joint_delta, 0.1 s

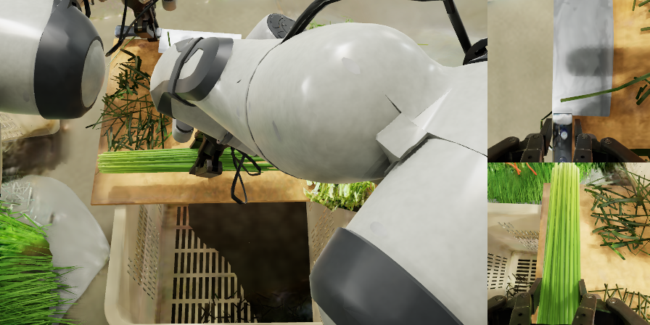R joints 84 23 -44 -133 70 145 -109, 397 80 82, -2 40 -91, 100 5 1, 45. L joints -13 52 8 -79 -15 135 92, 750 200 30, 7 -9 -99, -100 -1 -7, 29. Camera -22 3 863, 47 -1 -88, 1 -100 2

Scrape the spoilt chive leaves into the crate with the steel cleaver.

R531363411426359513559460 L498419517364512635532471
